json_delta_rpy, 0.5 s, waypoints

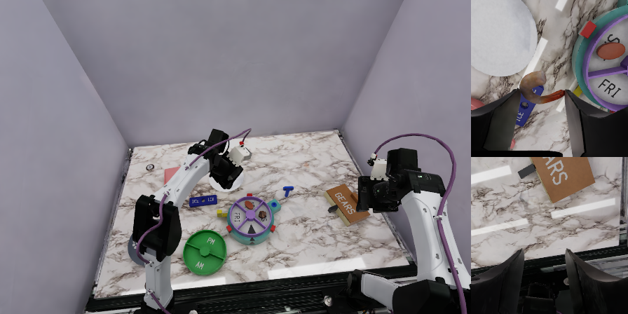R 218 -371 208, 42 -8 -91, -17 -98 1, 48. L 413 74 146, 27 -43 -86, -87 -49 -3, 51. Camera -100 73 882, 65 -4 -76, -9 -100 -2

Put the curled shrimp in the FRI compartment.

{"right": {"position": {"x": -0.3, "y": 0.1, "z": -0.7}, "rotation": {"roll": -0.1, "pitch": 0.1, "yaw": 0.1}, "grip": 0.47}, "left": {"position": {"x": -113.2, "y": -29.8, "z": -36.8}, "rotation": {"roll": -0.1, "pitch": 2.1, "yaw": -32.3}, "grip": 0.10}}
